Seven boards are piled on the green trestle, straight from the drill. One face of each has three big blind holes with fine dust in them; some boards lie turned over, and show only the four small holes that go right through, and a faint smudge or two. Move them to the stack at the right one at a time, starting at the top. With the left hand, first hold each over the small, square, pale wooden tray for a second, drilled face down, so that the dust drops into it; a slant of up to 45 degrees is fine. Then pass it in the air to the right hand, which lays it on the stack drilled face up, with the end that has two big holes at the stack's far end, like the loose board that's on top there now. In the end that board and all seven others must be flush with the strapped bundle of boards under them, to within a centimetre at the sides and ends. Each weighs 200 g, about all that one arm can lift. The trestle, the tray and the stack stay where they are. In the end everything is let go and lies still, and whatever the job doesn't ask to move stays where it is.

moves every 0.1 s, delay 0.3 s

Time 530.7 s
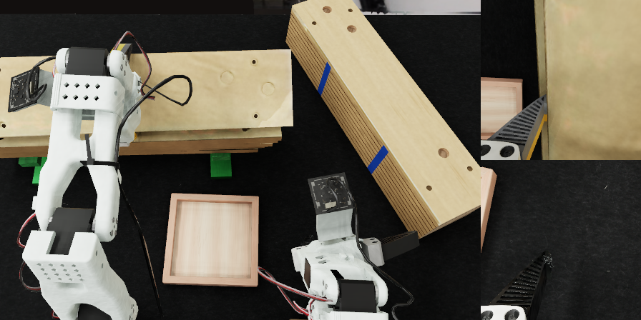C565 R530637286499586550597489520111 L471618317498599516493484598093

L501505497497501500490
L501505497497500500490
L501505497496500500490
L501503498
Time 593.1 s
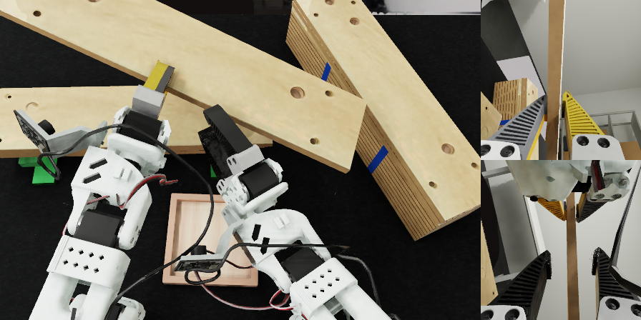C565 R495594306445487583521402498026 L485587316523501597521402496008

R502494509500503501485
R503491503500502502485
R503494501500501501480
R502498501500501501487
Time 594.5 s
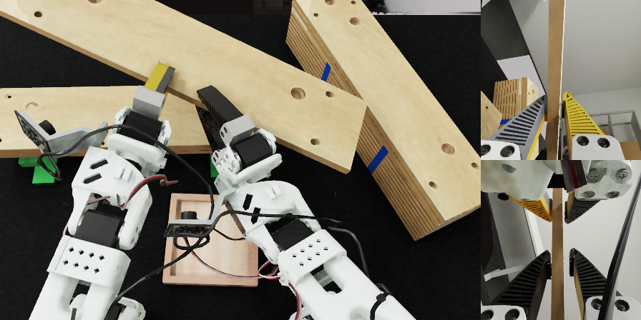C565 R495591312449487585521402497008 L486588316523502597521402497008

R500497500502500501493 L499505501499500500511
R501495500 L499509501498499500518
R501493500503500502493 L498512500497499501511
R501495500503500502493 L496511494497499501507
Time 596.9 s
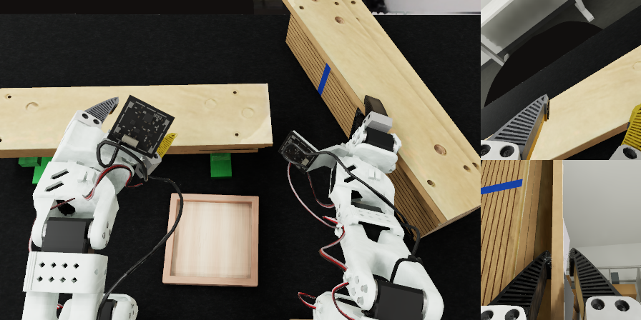C565 R544613323520519596521403515008 L472602312504537593577558474057

R499490502505500499493 L495523501488505511500
R499492501504500499493 L496517500491502506500
R499495500 L498513498493500502500
R499498500 L499511498494500501500
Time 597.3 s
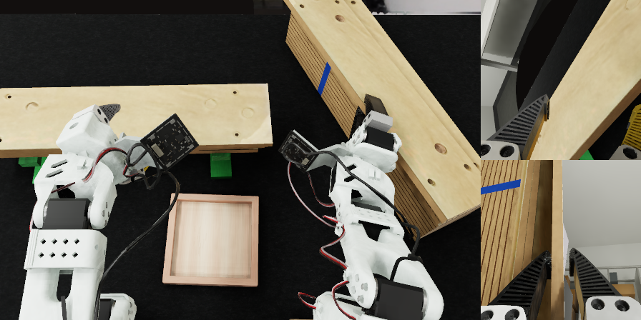C565 R544612324520518596521403514008 L469609313500549587546577456057

L499511498494500501500
L499511498494500501500
L498512498494500501500
L499510498495500501500
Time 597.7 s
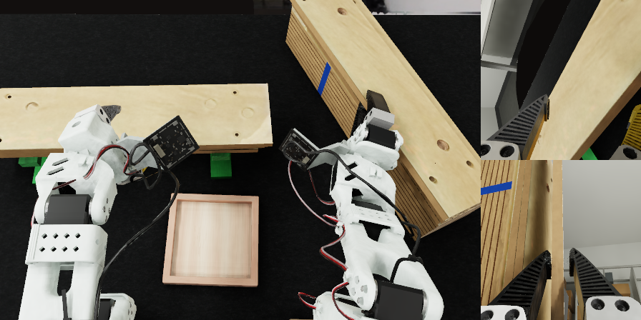C565 R544610324521515597520403511008 L469610314500551586544577454057

L499505499497500500500
L499504499
L500503499
hold
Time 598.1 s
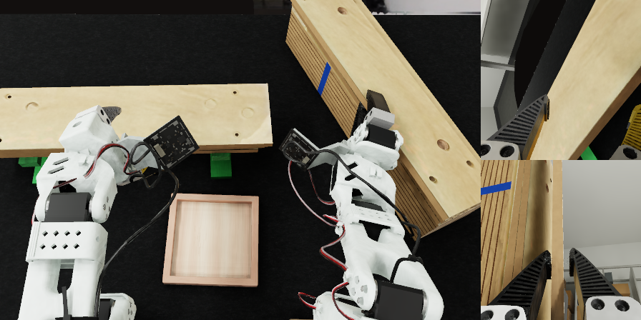C565 R544610324521515597520403511008 L468611314499553585543577453057

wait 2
R500505501 L500515507497500500500
R501510501500500501493 L499529513495500500500
R500515501498500502493 L499531510496500500500
R500517500497500502493 L500528506497500500500
R500516499497500503493 L500524497493500500500
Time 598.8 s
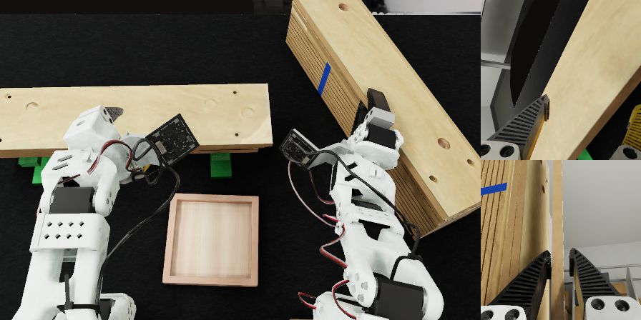C565 R544610324521512597519402508008 L468615316499556583543575450057

R499517499495500504493 L500522489489500500500
R499519499493500504514 L501520488489500499500
R499521498492500504500 L501524485487500499500
R498522497492500505518 L500522486488500499500
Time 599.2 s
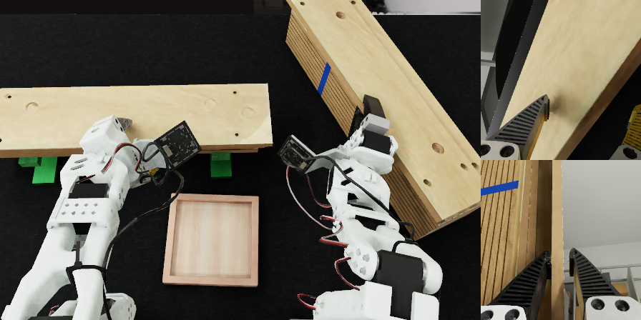C565 R544614325521513597520402509008 L468625318499560580543572446057

R499520497493500505510 L500519487489500499500
R499521497491501506522 L501519487489500499500
R500522498490501507518 L501519487489500499500
R500523498489501508529 L500519488490500499500
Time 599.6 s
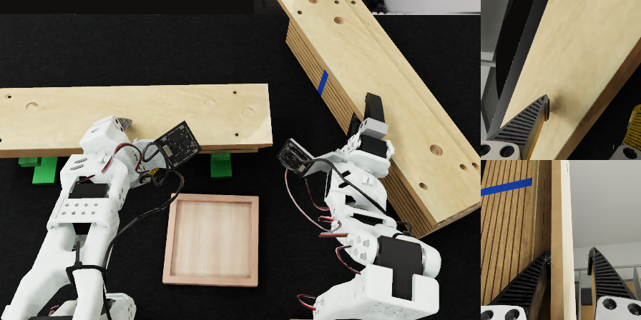C565 R544618325521516596521403512025 L468625318499560580543573446057

R499524498489501508521 L500518488490500499500
R499523496489501507520 L501515485494500499500
R499523495488501506511 L501511483499500500500
R497521495489500506506 L501508482502500500500
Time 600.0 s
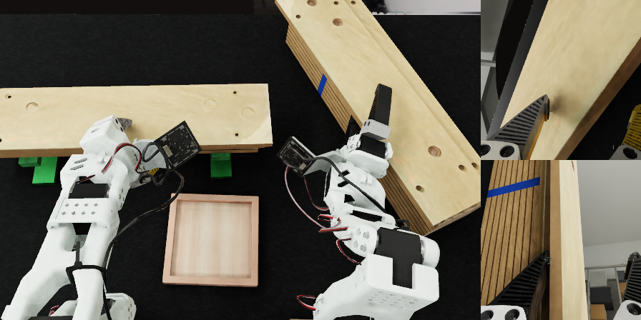C565 R544620325520519596526404513055 L468625318499560580543573446057

R494517496492499507500 L501507484503500500500
R490517497493498509500 L501501487506500500494
R487517497493497511500 L501497490509500500494
R481517497493495513500 L500491498512500501488
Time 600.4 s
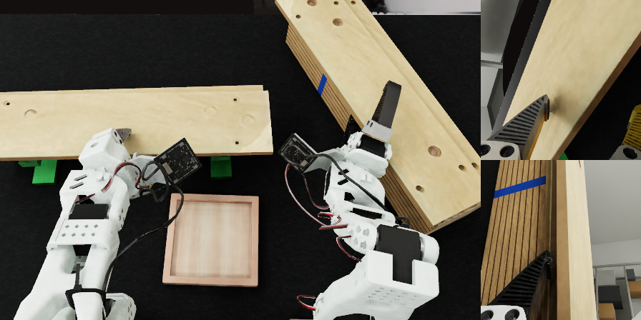C565 R544621326520522595530406516070 L468625314499554584543576451057

R478516498493495514500 L500484506515500501491
R483512499494499523487 L500483507515500501489
R490509501495503532487 L500481507516500501493
R492497504498506538472 L500482507513500500495
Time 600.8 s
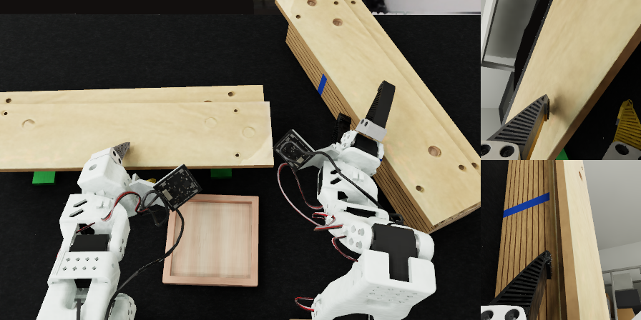C565 R540622327514523596542410515070 L468625311499546589543581459047

R490488506500506543479 L500483507510500500500
R488493503497506544475 L500483507509500500500
R489504499492507545484 L500483507509500500500
R490510496489506539491 L500483507509500500500
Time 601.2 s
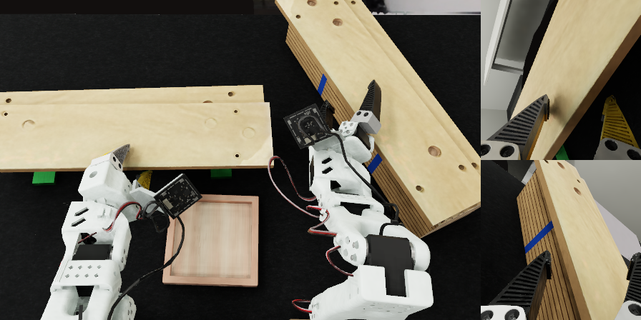C565 R536618329507523597580440508046 L468625310499541591542583464038

R491512494488506533500 L500483507509500500500
R493516494489504522500 L500486505507500500500
R495517494490502513500 L500489504506500500500
R496518495490501508500 L500491504505500500500
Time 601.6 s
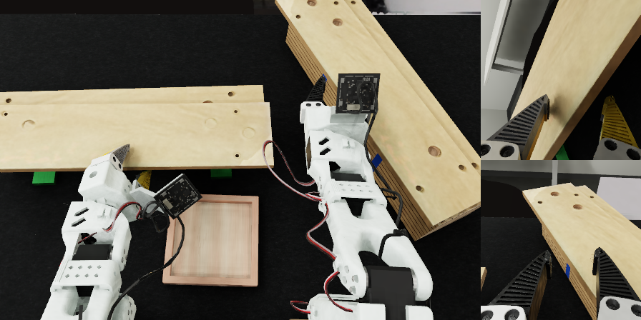C565 R532613330502526597600497499026 L468625310499541591542583464038

R497516495491500503500 L500495502
R497516495492499502500 L500497501
R497516495492499502500 L500498501
R497516496492499502500 L500498501
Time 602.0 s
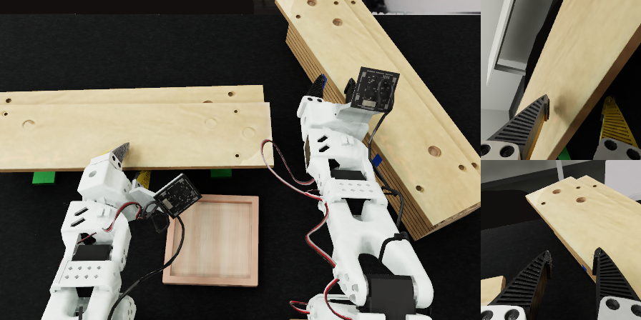C565 R531613330501528596599513495026 L468624311499539592542584465038

R497517496491499502500
R498512496494500501500
R499507498497500501500
R499506498
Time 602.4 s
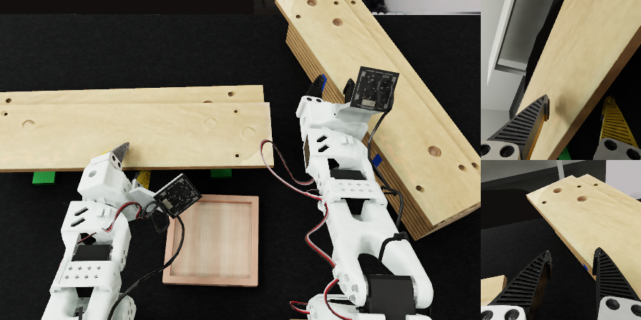C565 R530614330501529596599514495026 L468624311499539592542584465038

R500503499
hold
hold
hold
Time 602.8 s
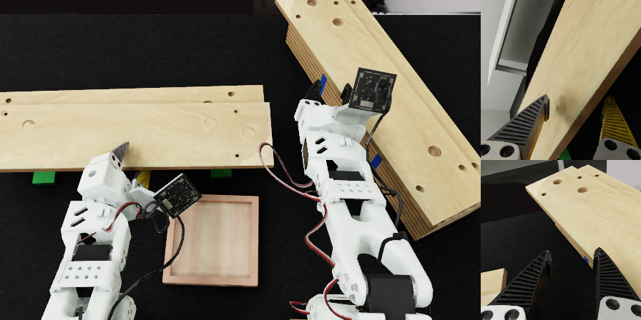C565 R530615329500532595599515495026 L468624311499539592542584465038

L500500498504500501490
L499499495508500501490
L499504495505500500483
L499503500504500500488
L499503501501500500474
L499502500499500500479
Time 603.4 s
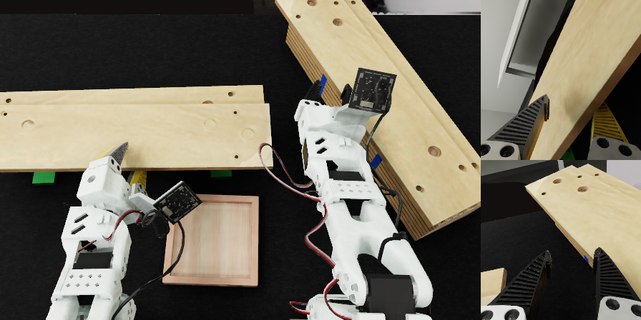C565 R530615329500532595599515495026 L468623310499531595542586472028

L499502499499500500488
L499502499499500500488
L500503499498500500488
L500502499
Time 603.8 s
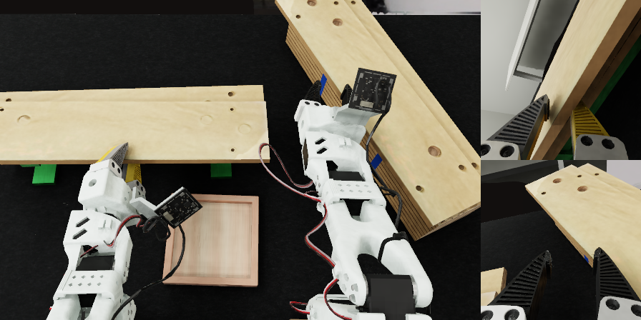C565 R530616329500532595599515495026 L468623311499527596541588476013

L499500499
L499497499501499500490
L499493500503500500490
L498483500509499500490
L496472501514498500490
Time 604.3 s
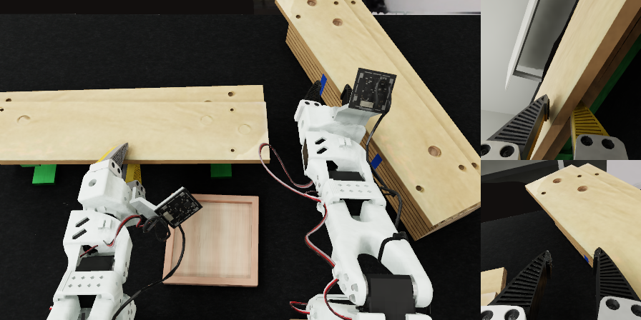C565 R530616329500532595599515495026 L468623310499527596541588476013

L494466502516497501490
L492464502517496501490
L493464507514497501490
L494465510510498501490
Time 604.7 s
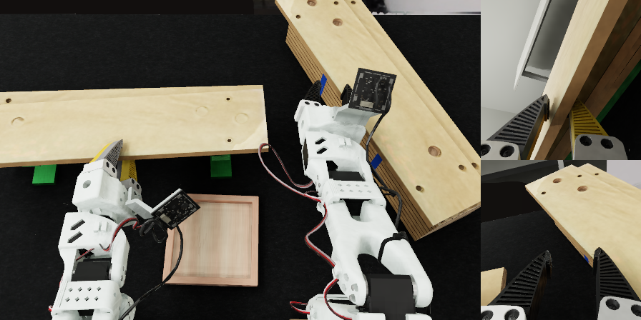C565 R530616329500532595599515495026 L467618310497520598541590483011

L497474513506499501491
L499480515505500500492
L500485511505501500492
L500487507505501501492
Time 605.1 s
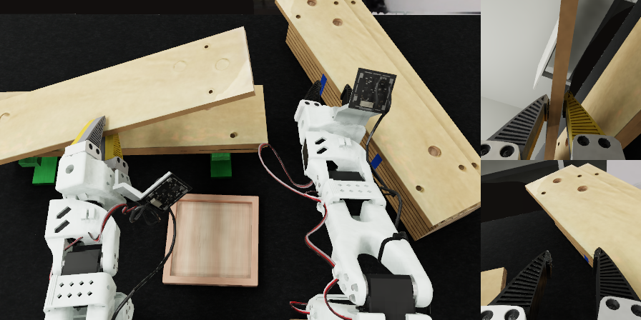C565 R530616329500532595599515495026 L464608313492509599541591494009

L501489504505501501492
L501489502505501500492
L501490501505501500492
L501490501505501501492
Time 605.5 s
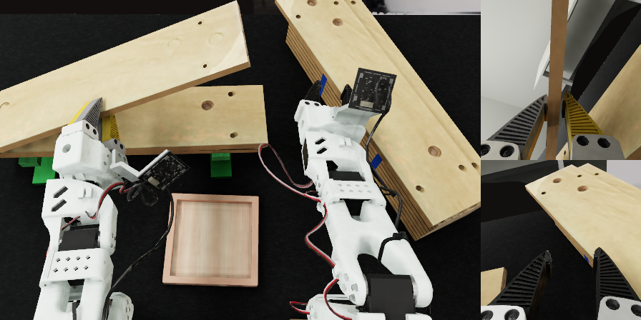C565 R530616329500532595599515495026 L464607317492510599541591494008

L501490501505501501492
L501490501505501500492
L501492501503501500492
L501494500
L500496500
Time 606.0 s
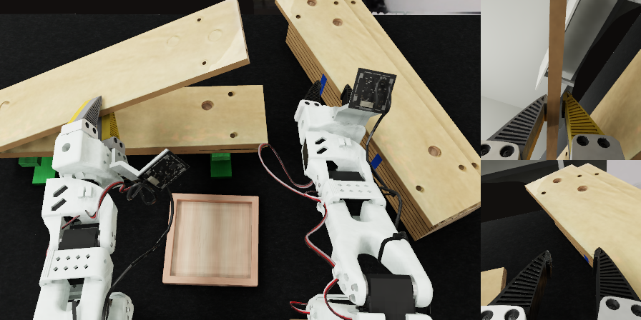C565 R530616329500532595599515495026 L464606317492508599540591496008

L500498500
hold
R500505499498500500500 L507496499501503500493
R501508499496500500500 L512493498501505500493
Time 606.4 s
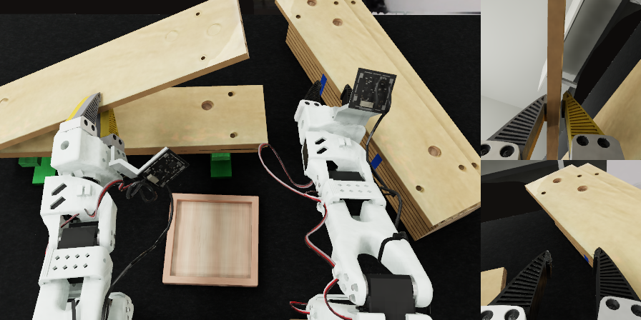C565 R530616329500532595599515495026 L464605317492507599540591497008

R502512498494501500500 L525487492499512499493
R503513497494501500500 L537482486499517499493
R506508500496502500500 L544477476500522497493
R509503503499503500500 L546477467498525496493
R510499505500504500500 L540480457498526496493
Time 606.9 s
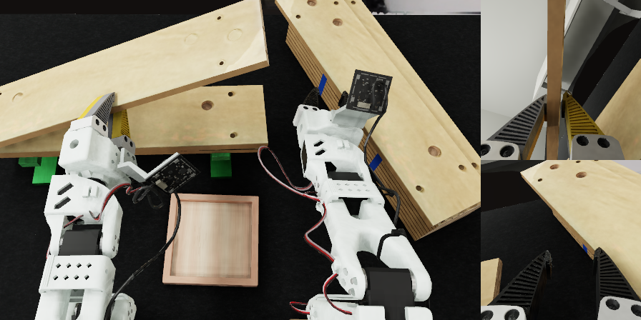C565 R530619329500538592599515494026 L471601315503508600540591491008

R511497506501504500500 L535482450499528495493
R513498505501505500500 L524486453500525495493
R514498505501505500500 L517491456499524496493
R515497505501505500500 L509495469499516497493
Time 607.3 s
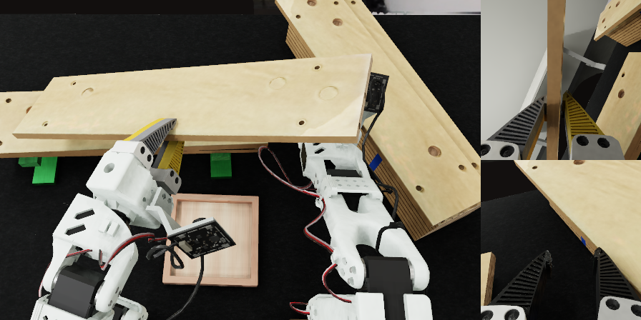C565 R530622329501542591599514493026 L489593300538510592538589474008

R514498505501505500500 L504498481499511498493
R515498505502505500500 L501500492499504500493
R515497505502505500500 L502502498
R512497503501504500500 L501502500
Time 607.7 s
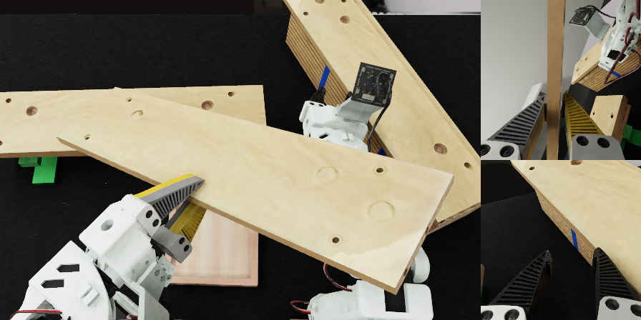C565 R533622331504542591598514489026 L495588285563507577534587465008

R508496502502503500500 L501502500
R507496501 L501503500
R507496501502502500500 L501503500
R507497501 L501502500
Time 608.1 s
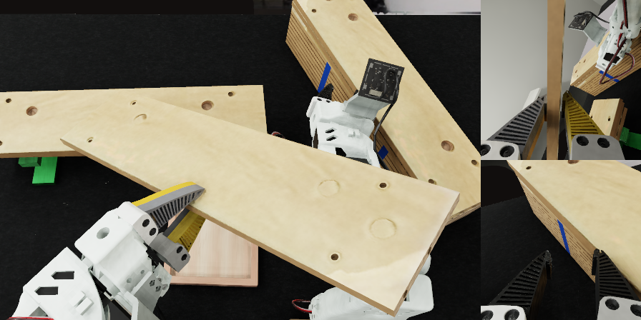C565 R536622332506543590598514486026 L495588283565506576534587464008

R506496501 L501502500
R505496501
R503498501
R502498501
R501498500
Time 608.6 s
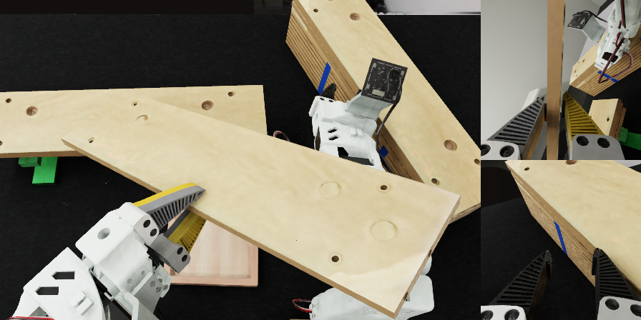C565 R537622332508542590598514485026 L495588283566507575533587463008

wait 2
R497499497 L497490500498498488493
R493498494500498500500 L494479499497496477493
R484486491505492495500 L491469499496495466493
R476475490509487489500 L488463499496495460493
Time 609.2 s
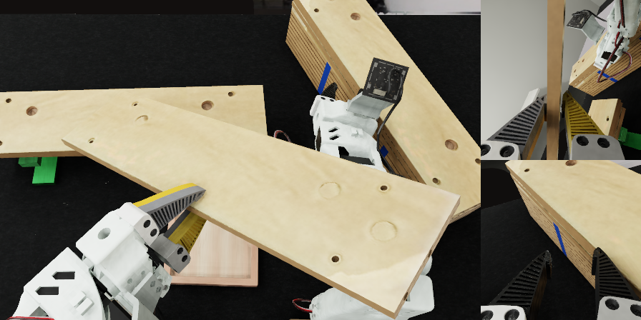C565 R537622332508542590598515485026 L496588283566507575535585461008

R468464487515483483500 L488468502492496457493
R462457485520480480500 L488472505489499456493
R460454480524480478500 L489482513486499458493
R459453475527481477500 L490489518484500459493
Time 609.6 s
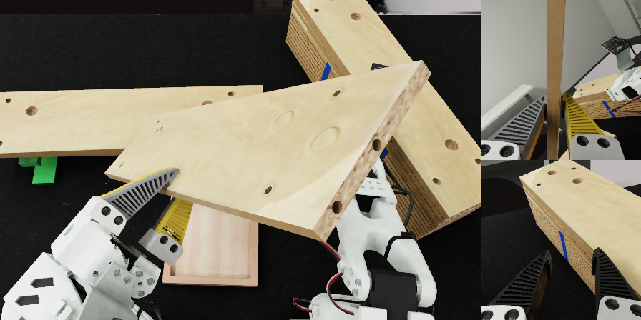C565 R534614329505533594599507492026 L493577283558484580574551456008

R459456470529482477500 L491503527480499462493
R460458466531483478500 L492515534476499465493
R460465462530484479500 L492522535475499465493
R461469459530485480500 L492525533476499465493
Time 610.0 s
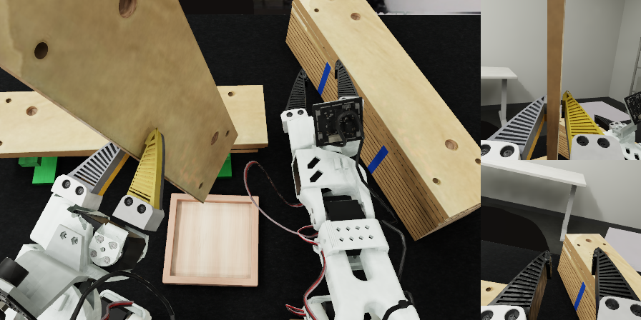C565 R521595321487498599596473512026 L488570289541471587587485454008

R462482460526485481500 L492526529478499467493
R464492462523486482500 L493526525481499467493
R466506469517489480500 L494523519485499471493
R468515474513491478500 L495520515487499475493
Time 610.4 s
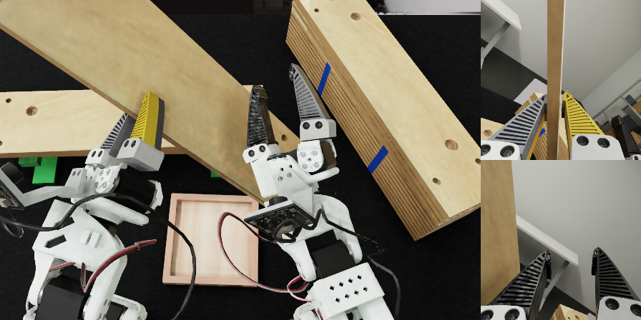C565 R508580307463465586579439509026 L485579302528488595564428473008

R473526484507495474500 L497511509492499481493
R478534493503498472500 L498504504497500486493
R489538504499505472500 L498501502499499492493
R499538512497509473500 L498501502
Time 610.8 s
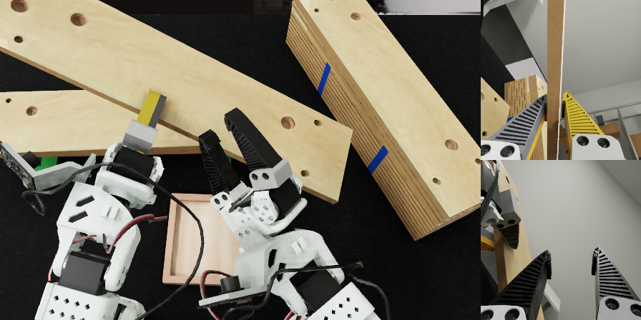C565 R497582296443461572556417500026 L484589308523500597529404494008

R501525508497506483500
R499511502497501494500
R498506499498499497500 L498499501
R498505499499499497500
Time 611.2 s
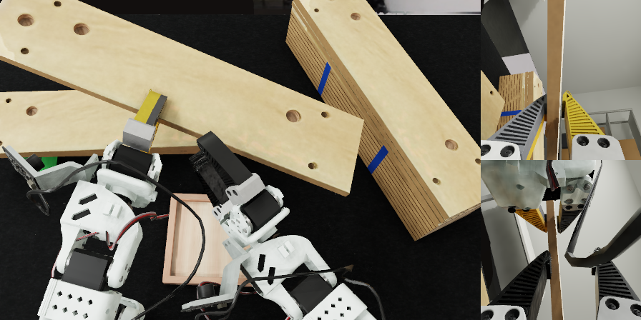C565 R494593298438479576526404495026 L484589309523501597520402496008

R497504499
R497504499
R498503498
R499502498
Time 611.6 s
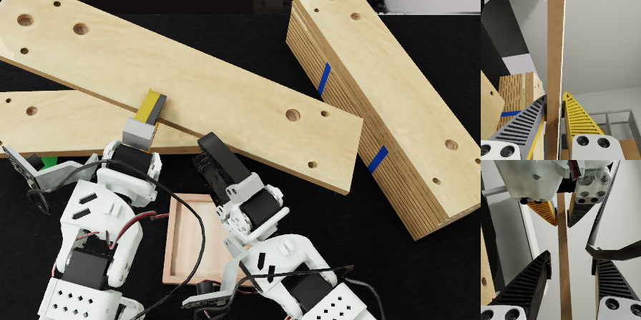C565 R494594298438483577523403496026 L484589309523501597519402496008

R499502499
hold
hold
R499500503
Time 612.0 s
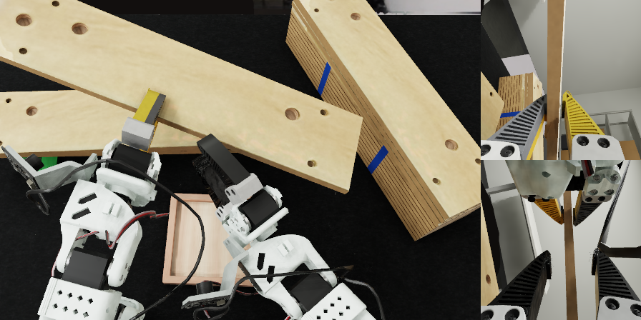C565 R494595298438485577521402498026 L484589309523500597519402496008

R499499506500502500500
R499498510500503500500
R499496513500504501500
R501497515500504501500
R501496515500504501500
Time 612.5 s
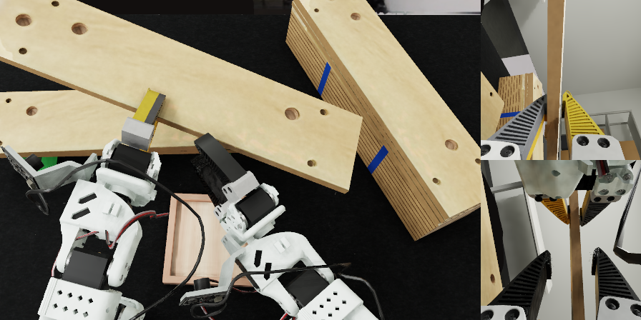C565 R493596300438487577519402499026 L484589309522500597519402496008

R502493509500503501485
R503490503501502502485
R503493501501501502480
R502498501500501501487
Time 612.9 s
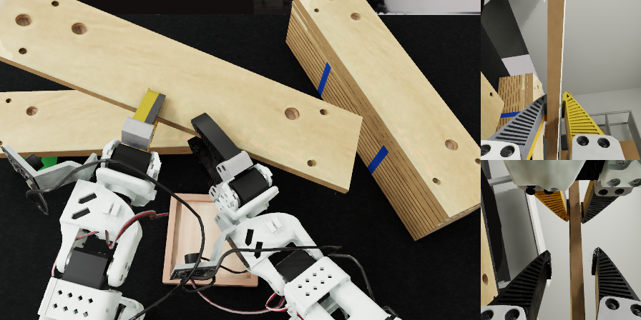C565 R493595304441488580519402499023 L484589309522500597519402496008

R501500501499500500493
R501500501499500500493
R501501501499501500493
hold
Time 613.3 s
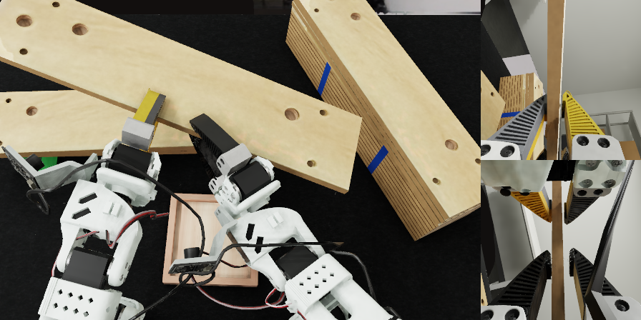C565 R493593305442485580521402496008 L484590309522501597519402496008

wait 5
R501498500501500501493 L501503500500500500514
R501496500 L500505500499500501511
R501495500502500502493 L499509500498500501518
R501493500503500502493 L499511499497499501511
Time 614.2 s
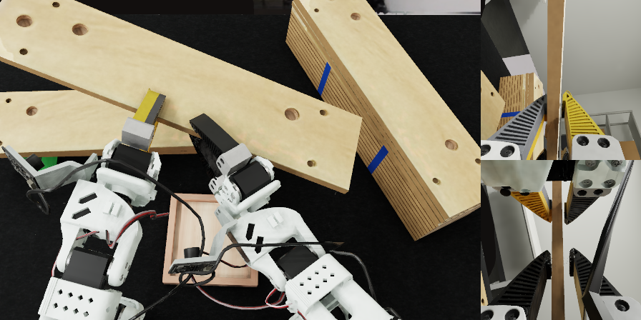C565 R493593305442485580520402497008 L484590309522501597519402496008

R501495500 L496508493498499501507
R501494499503500502493 L493506487499498501500
R505495503502503502493 L492505485499497501500
R509497506502505501493 L492504484498497501500
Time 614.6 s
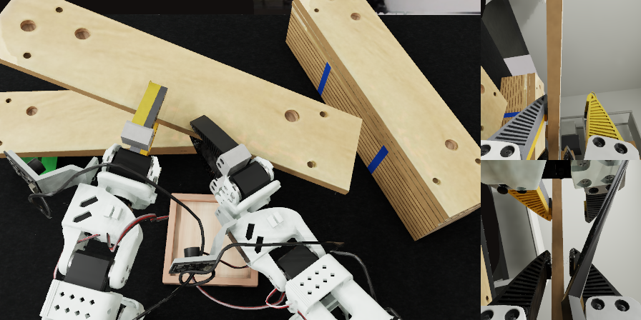C565 R493594305442488581519402499008 L483591309522500598519402496026

R520501513502511500493 L490517498487495499506
R527499517503515500493 L489532514476492498506
R539501522503521499493 L483548520464489495515
R546502524503523498493 L477560520456485493512
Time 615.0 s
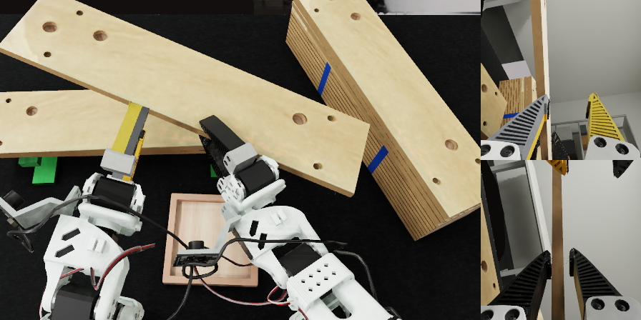C565 R496597307447493585516401502008 L479589302518497598518402494028

R550503523502524497493 L478558514459485493510
R550502522502524496493 L480553507464486493505
R551498519504523496493 L486540502475490495500
R552498516504522496493 L492529499483494497500
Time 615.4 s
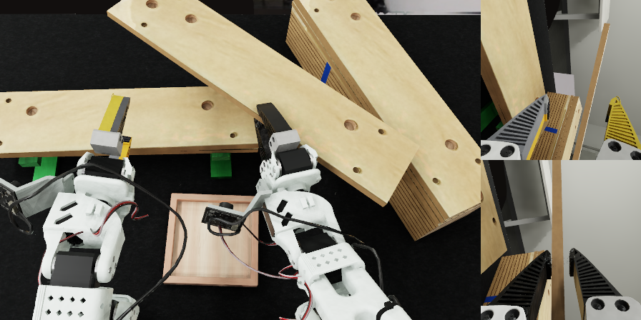C565 R513604316475503597512401506008 L472605310502538592507408538043

R545499512505518496493 L497518497490498498500
R538498508506515496493 L499511497494499499500
R525494506507509496493 L500509497495500500500
R515492504507506497493 L500509497495500500500
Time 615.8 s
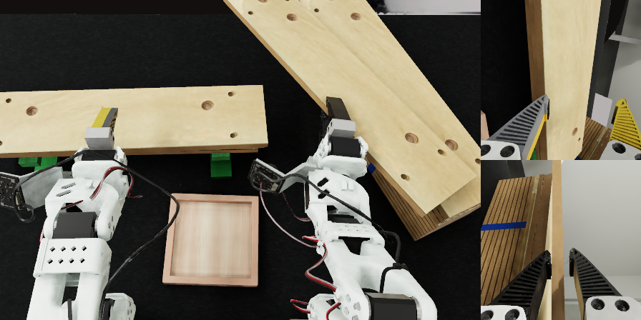C565 R534611322507511599509401511008 L467617311495562578496421562046

R506490503507502497493 L500509497495500499500
R502488502507501497493 L500509496495500499500
R500488502506500498493 L500507497496500500500
R500488502506500498493 L500505498
